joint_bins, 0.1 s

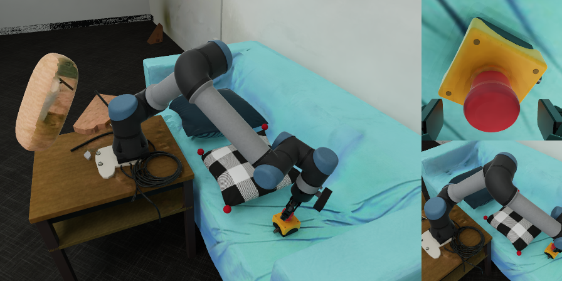R joints -240 -38 71 -108 -91 -1, 461 -533 88, -14 23 -96, -85 -52 0, 70. Camera -90 -1119 932, 32 75 -58, 92 -39 0

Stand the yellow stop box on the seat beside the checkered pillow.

128 127 127 130 128 128 210
